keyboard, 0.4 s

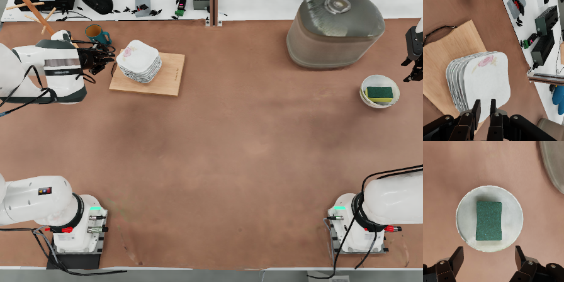R 757 839 608, -1 100 1, 16 -1 99, 72. L -411 813 673, 42 67 61, 43 -74 52, 18. Camera 1032, -1 93 36, 100 1 0

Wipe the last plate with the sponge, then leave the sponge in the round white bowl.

R> s1 x1
